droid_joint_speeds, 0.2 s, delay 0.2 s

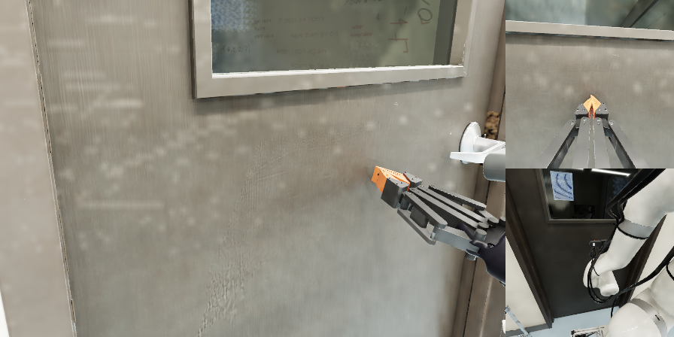R joints 23 9 -6 22 89 -6, 480 82 447, 97 2 22, 1 -100 1, 4. Camera 105 586 634, 79 -55 -27, -57 -82 0

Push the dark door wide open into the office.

[-0.12, -0.07, -0.05, -0.16, 0.01, 0.04, 0.96]
